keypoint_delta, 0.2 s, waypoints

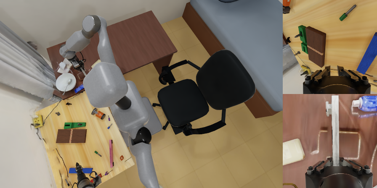R -552 1176 610, 0 100 0, -82 0 -57, 13. L -444 1056 -175, -57 71 42, 10 57 -82, 18. Camera 1188, 0 95 31, 100 0 0

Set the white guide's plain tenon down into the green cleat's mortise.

R500495500490500493511501508 L496496510503521473503475540
